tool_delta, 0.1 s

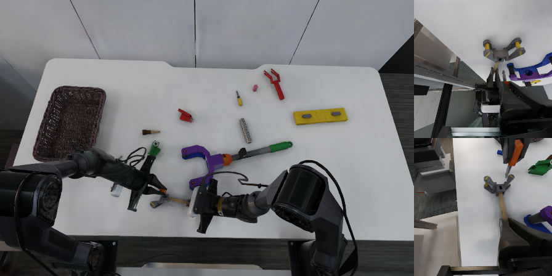R -27 881 161, -70 69 17, 24 0 97, 9. L -119 807 187, 68 71 -17, 26 -1 97, 9. Camera 903, 2 91 41, 100 -3 0

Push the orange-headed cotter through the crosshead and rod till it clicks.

R500500500500500500491 L507496507499498496491
